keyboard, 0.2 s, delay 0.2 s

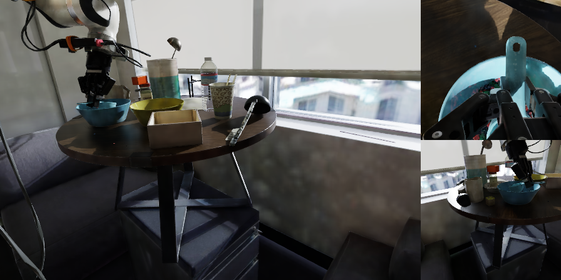R -389 148 756, -15 89 -43, -95 -1 32, 22. Camera 227, -2 36 93, 100 5 0

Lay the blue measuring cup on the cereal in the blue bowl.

> d1 x22
